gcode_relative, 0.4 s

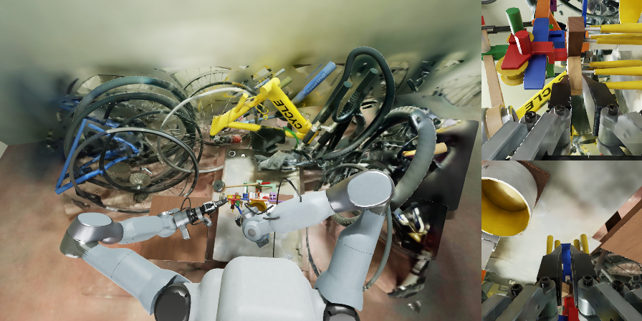R 323 52 171, 35 20 -92, -52 86 -2, 9. L 383 125 176, 44 -90 2, 3 0 -100, 12. Camera 79 34 1187, 46 3 -89, 5 -100 -1

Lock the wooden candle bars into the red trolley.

T1 G91 G1 X9.6 Y5.2 Z0.5 A0.0 B0.0 C0.0 S0.0
T2 G91 G1 X0.0 Y0.0 Z0.0 A0.0 B0.0 C0.0 S0.0
